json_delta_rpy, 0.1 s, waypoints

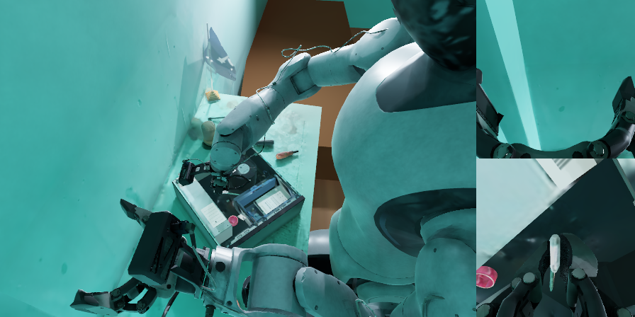R 386 -147 35, 16 1 -99, 3 -100 0, 9. L 466 227 479, 98 -5 17, -6 -100 0, 121. Camera 266 355 857, 7 -61 -79, -99 -11 0

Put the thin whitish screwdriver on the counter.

{"right": {"position": {"x": 4.0, "y": 0.4, "z": 72.0}, "rotation": {"roll": -0.1, "pitch": -0.9, "yaw": 0.4}, "grip": 0.00}, "left": {"position": {"x": -0.5, "y": -0.3, "z": 0.0}, "rotation": {"roll": -0.3, "pitch": -0.6, "yaw": 0.0}}}
